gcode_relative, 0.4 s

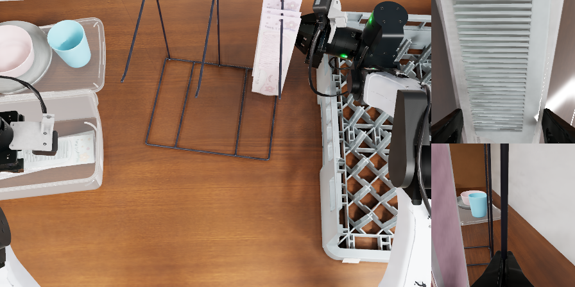R 543 -125 172, 35 94 0, 93 -35 3, 4. L 360 391 45, 1 0 -100, -100 -8 -1, 60. Camera 32 25 892, 36 -2 -93, -5 -100 0

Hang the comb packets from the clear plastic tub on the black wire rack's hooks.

T1 G91 G1 X0.0 Y0.0 Z0.0 A0.0 B0.0 C0.0 S0.0
T2 G91 G1 X2.7 Y1.0 Z19.1 A0.0 B0.2 C0.0 S19.5
